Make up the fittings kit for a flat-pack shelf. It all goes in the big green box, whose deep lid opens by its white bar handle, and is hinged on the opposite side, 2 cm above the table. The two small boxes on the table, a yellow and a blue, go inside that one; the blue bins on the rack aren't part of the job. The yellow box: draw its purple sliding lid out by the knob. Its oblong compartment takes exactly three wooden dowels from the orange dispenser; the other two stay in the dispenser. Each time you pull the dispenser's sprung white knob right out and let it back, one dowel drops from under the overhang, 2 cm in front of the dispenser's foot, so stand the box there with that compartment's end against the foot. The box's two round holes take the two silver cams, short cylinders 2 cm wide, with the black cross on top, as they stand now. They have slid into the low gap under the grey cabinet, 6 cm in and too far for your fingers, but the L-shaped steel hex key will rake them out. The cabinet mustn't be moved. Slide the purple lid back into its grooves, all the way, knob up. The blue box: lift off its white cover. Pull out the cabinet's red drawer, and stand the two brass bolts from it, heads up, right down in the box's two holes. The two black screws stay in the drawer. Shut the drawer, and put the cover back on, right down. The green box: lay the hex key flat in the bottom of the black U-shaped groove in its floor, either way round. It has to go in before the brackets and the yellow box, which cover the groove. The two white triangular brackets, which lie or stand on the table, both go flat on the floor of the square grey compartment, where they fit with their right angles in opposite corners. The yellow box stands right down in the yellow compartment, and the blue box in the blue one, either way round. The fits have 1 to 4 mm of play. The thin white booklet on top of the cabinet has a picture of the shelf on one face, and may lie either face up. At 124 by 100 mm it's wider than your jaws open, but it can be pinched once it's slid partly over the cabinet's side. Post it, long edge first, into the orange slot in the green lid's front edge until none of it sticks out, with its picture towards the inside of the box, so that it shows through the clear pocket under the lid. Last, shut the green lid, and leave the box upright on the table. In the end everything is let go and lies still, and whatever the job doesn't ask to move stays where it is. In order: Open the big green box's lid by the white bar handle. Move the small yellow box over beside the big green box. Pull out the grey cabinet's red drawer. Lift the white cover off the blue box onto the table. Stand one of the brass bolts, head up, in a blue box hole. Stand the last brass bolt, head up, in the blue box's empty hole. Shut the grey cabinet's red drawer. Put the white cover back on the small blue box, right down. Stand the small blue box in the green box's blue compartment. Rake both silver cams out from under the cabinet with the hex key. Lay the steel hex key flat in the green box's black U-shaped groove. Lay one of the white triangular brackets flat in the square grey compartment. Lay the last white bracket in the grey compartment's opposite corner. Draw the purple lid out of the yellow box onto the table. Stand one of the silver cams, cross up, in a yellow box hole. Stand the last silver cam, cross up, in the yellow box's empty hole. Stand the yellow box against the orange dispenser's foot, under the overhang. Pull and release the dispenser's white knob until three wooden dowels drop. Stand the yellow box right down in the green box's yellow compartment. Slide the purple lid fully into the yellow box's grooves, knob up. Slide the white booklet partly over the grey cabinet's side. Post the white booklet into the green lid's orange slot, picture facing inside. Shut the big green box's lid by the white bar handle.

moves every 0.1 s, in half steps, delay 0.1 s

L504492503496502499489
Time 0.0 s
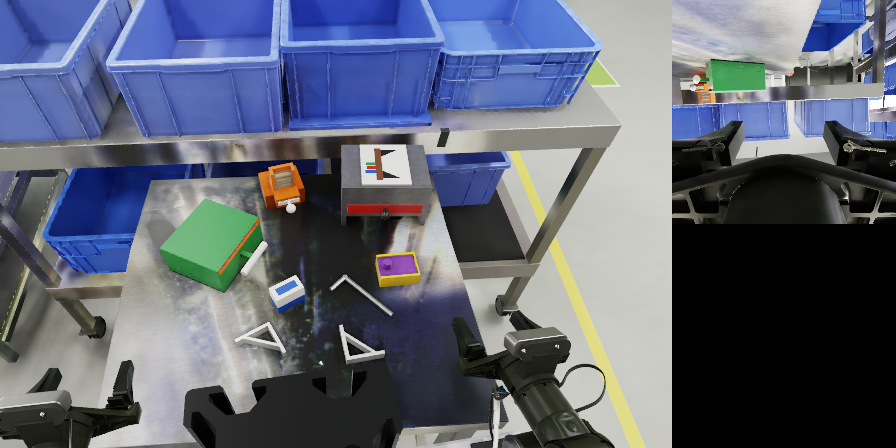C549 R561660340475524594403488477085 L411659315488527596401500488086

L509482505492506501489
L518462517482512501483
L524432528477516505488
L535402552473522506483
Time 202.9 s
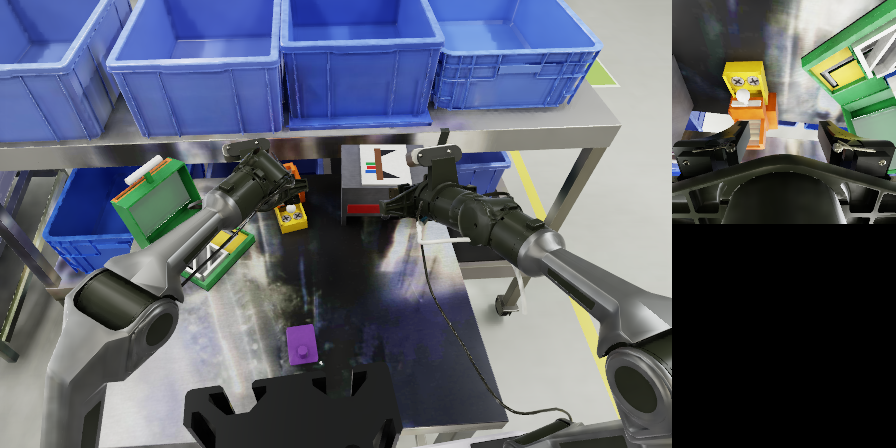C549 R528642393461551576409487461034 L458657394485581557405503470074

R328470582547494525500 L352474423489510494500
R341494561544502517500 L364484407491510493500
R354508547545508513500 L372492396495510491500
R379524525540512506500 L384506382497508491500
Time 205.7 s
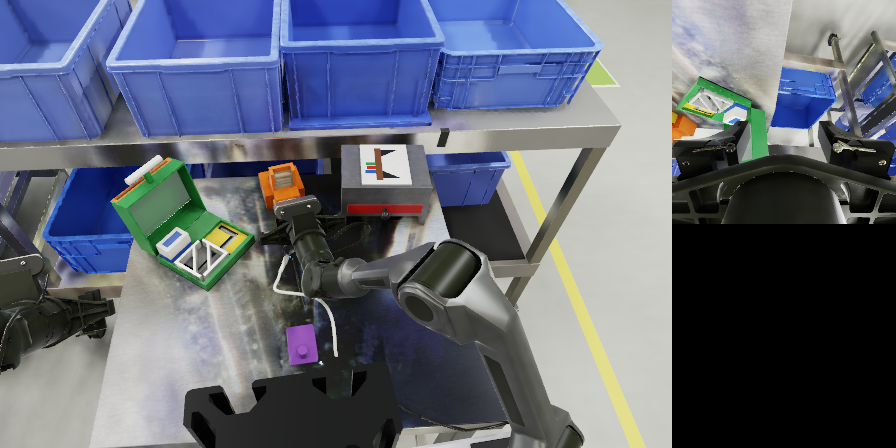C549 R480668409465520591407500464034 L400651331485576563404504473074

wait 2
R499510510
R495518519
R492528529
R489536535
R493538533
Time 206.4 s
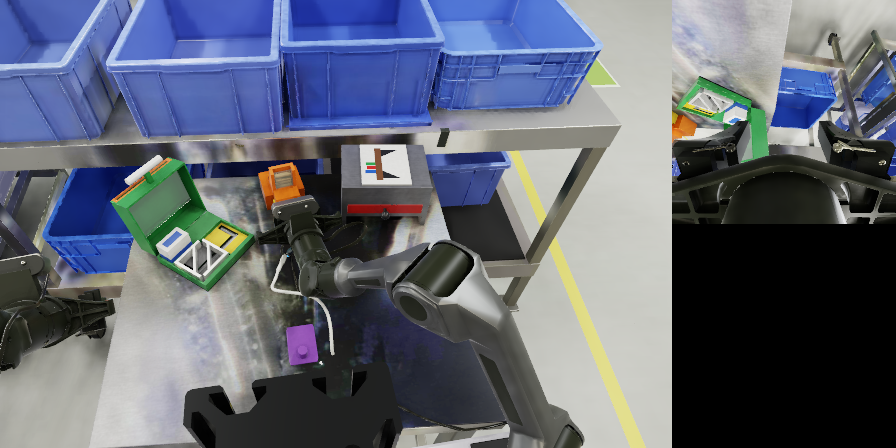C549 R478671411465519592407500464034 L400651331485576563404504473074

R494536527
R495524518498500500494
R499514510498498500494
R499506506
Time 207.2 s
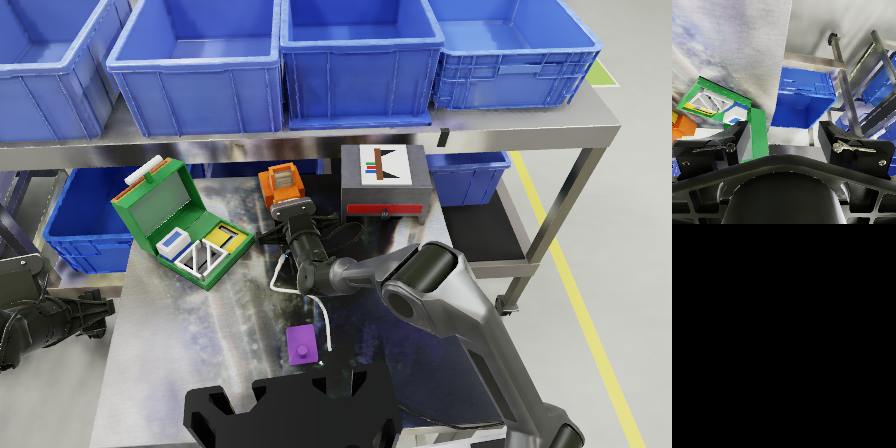C549 R477675415465520592407500464029 L400651331485576563404504473074

R502500502500500502472
R505502482500500500482
R509504465498500500482
R511506453498500500482
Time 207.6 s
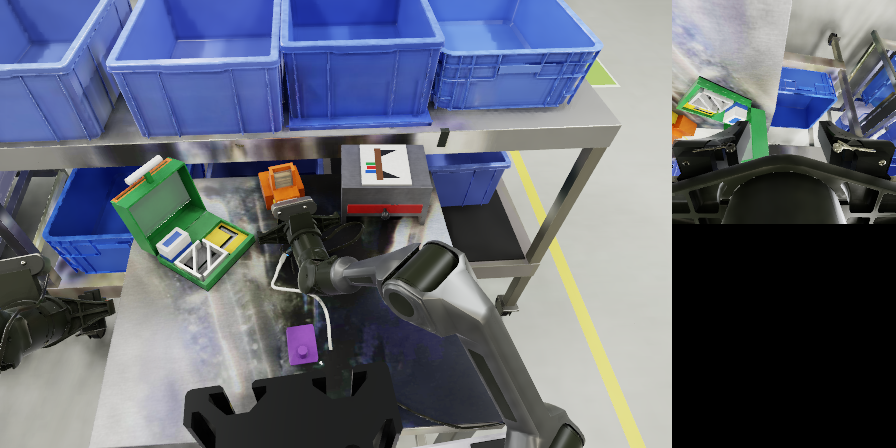C549 R477676415465520592407500464019 L400651331485576563404504473074

R513506453
R511504467
R507504479
R504504486
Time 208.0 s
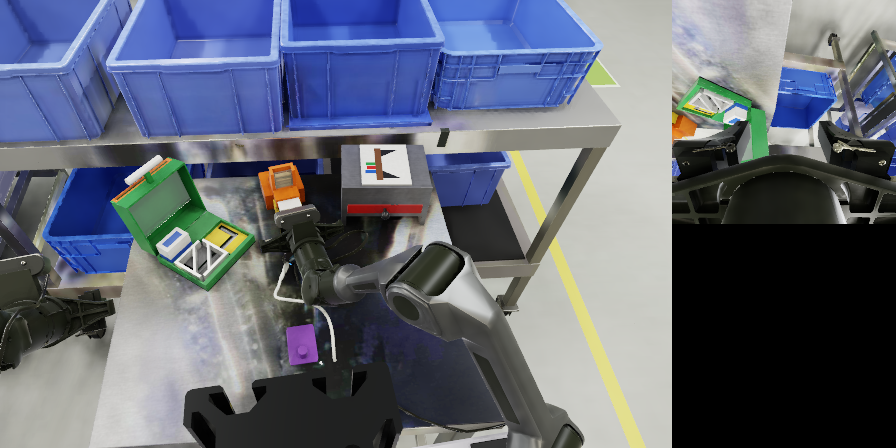C549 R479676410465520591407500464019 L400651331485576563404504473074

R504504488
R503504490
R503504492
R499502506
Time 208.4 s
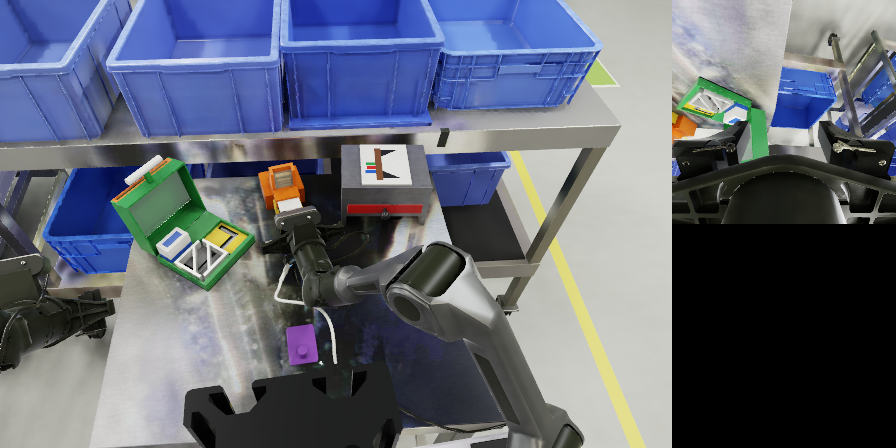C549 R479676409465520591407500464019 L400651331485576563404504473074

R497500518
R493498531
R486496542
R486498540
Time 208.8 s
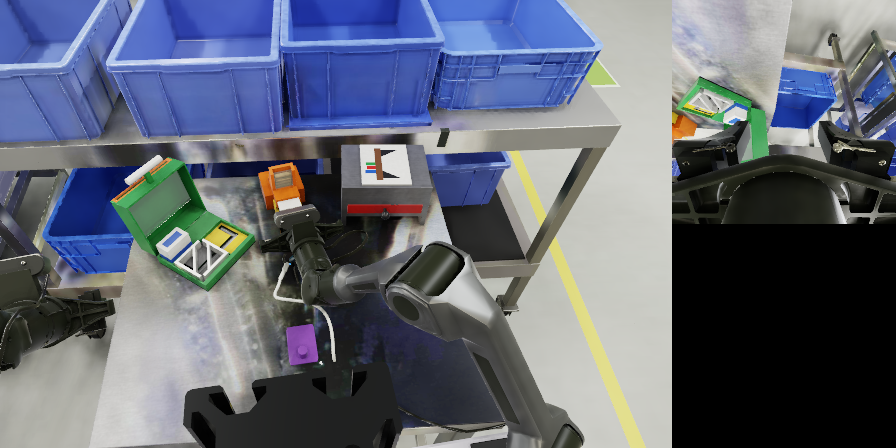C549 R479676411465520592407500464019 L400651331485576563404504473074

R489500535
R493500523
R494500515
R497500510
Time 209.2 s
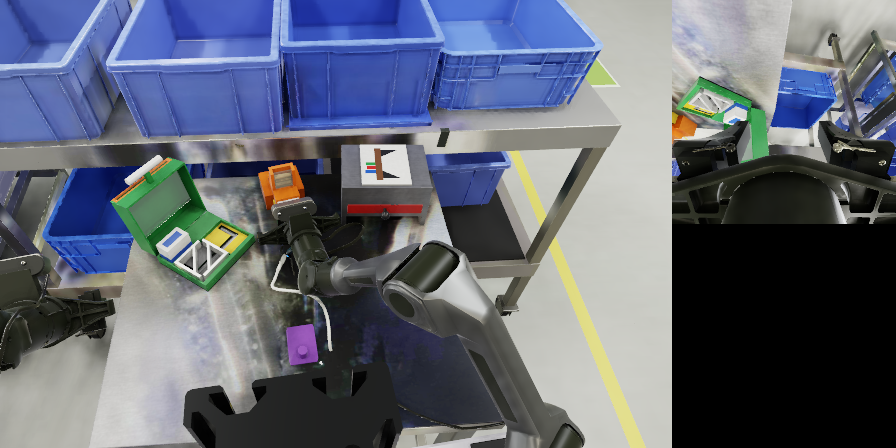C549 R477676415465520592407500464019 L400651331485576563404504473074

R497500510
R497500510
R497502508
R497500506
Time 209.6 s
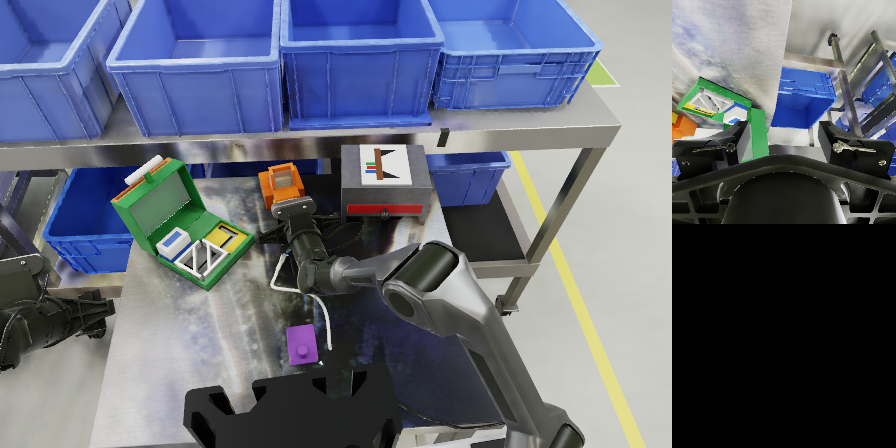C549 R477676415465520592407500464019 L400651331485576563404504473074

R497500506
R497500504
R499500504
hold
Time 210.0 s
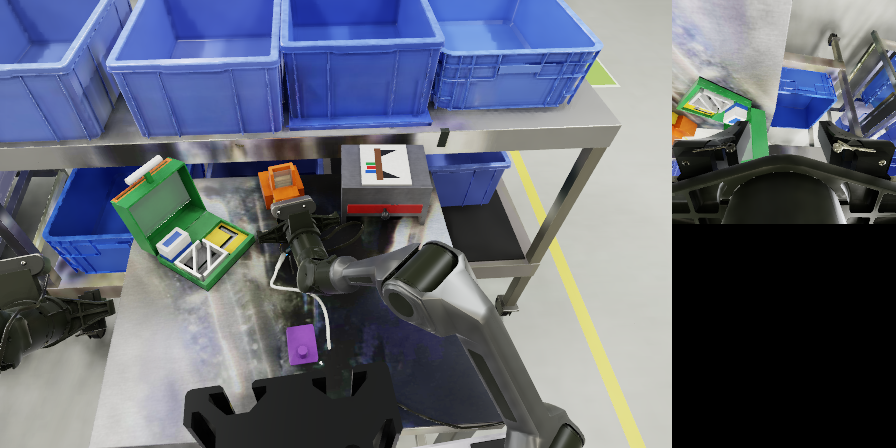C549 R477676415465520592407500464020 L400651331485576563404504473074

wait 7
R501502490
R505504479
R509506467
R513508453
R514506458
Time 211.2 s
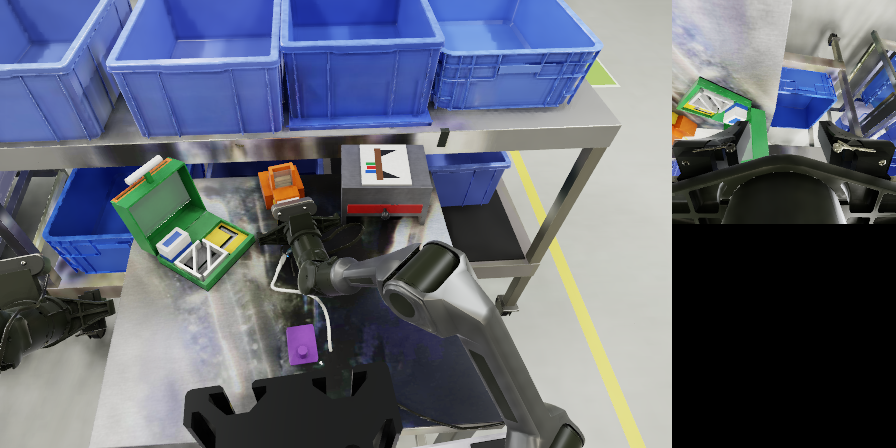C549 R478676413465520591407500464020 L400651331486576563404504473074

R513504464
R510504475
R507504481
R506504487
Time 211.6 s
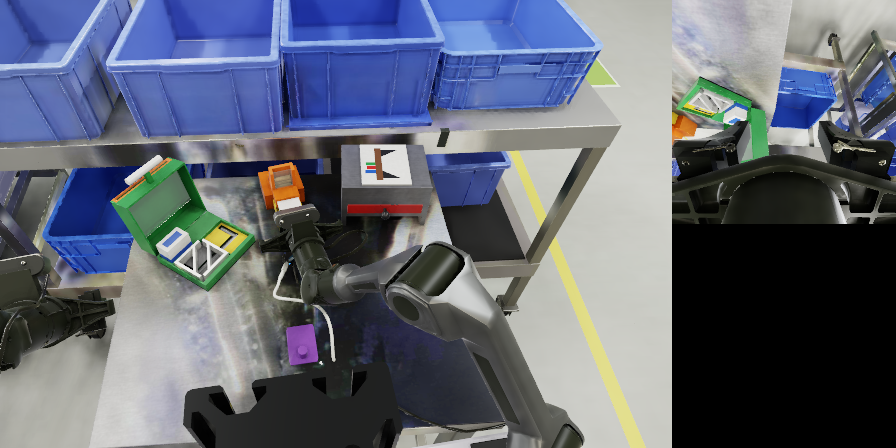C549 R479676410465520591407500464020 L400651331486576563404504473074

R506504487
R506504487
R506506487
R502504502
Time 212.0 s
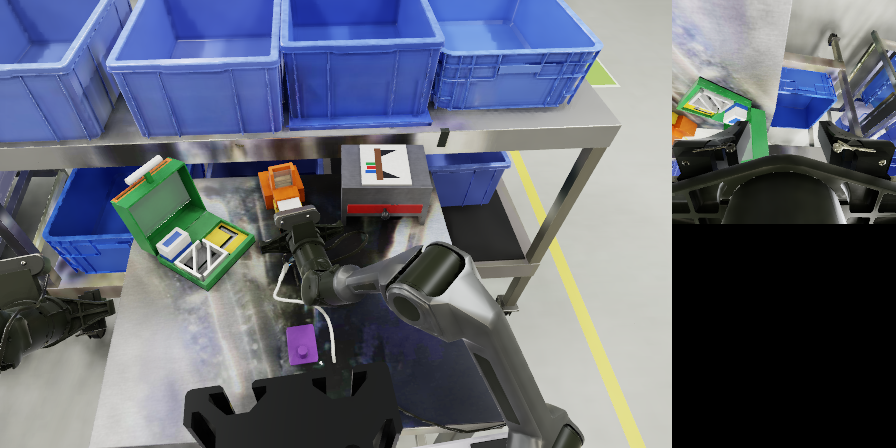C549 R479676409465520591407500464020 L400651331486576563404504473074

R499502518
R493500531
R488496541
R488498539
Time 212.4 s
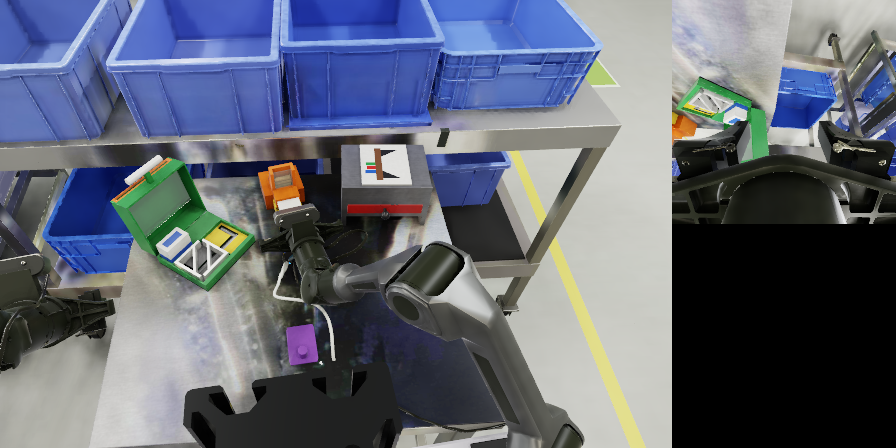C549 R479676411465520591407500464020 L400651331486576563404504473074

R489500533
R493500521
R496500514
R497498508
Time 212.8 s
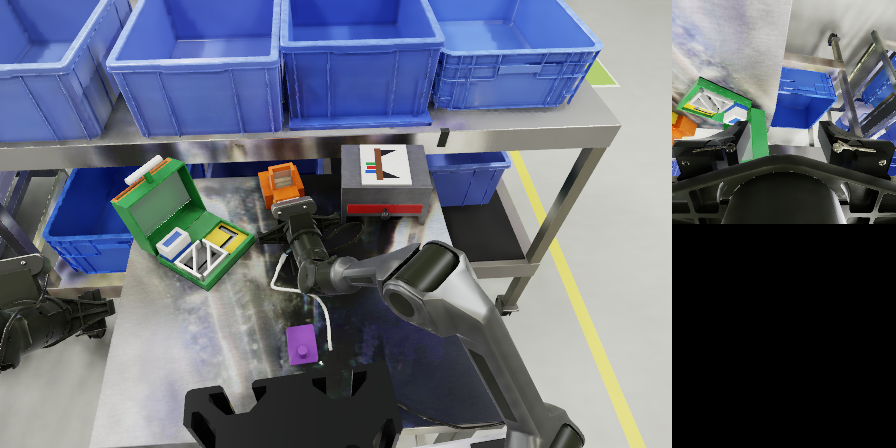C549 R477676415465520591407500464020 L400651331486576563404504473074

R497498508
R499500496
R503502482
R507504467
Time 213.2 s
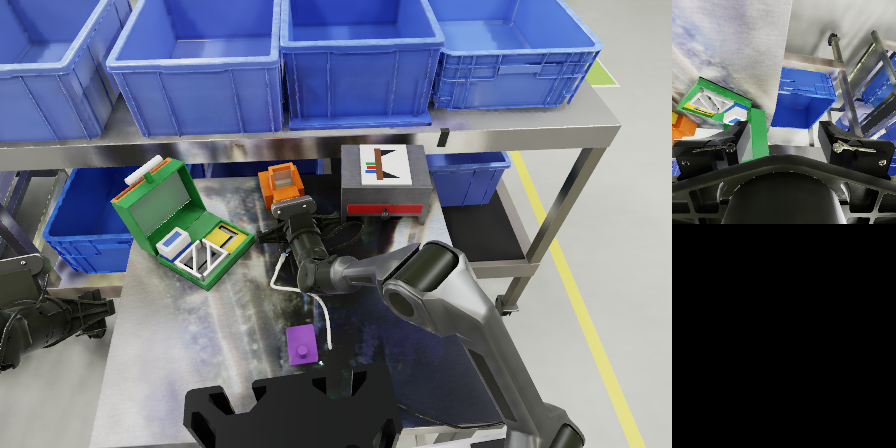C549 R477676415465520591407500464020 L400651331486576563404504473074

R514506458
R514504462
R511502469
R507504481
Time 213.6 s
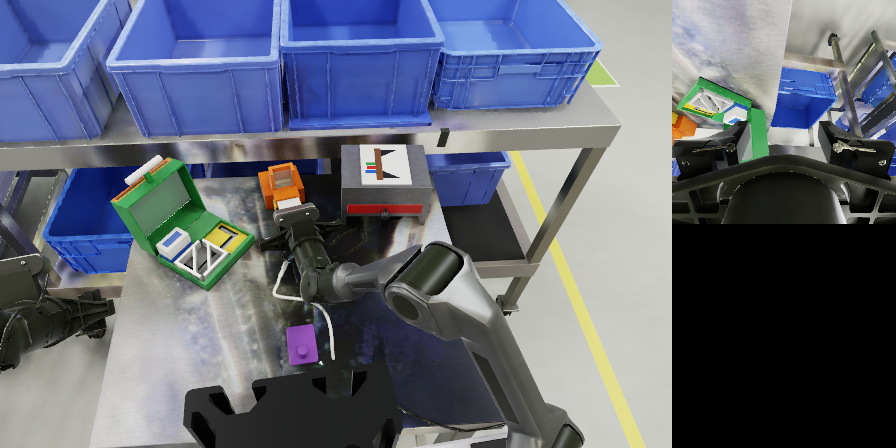C549 R479676410465520591407500464020 L400651331486576563404504473074

R506504487
R503502492
R503502492
R503504492
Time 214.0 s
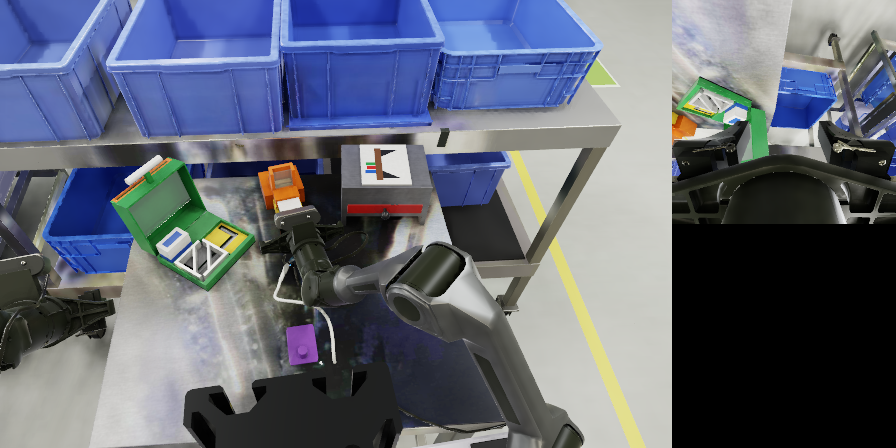C549 R479676409465520591407500464020 L400651331486576563404504473074

R503504492
R501502506
R497500518
R493498531
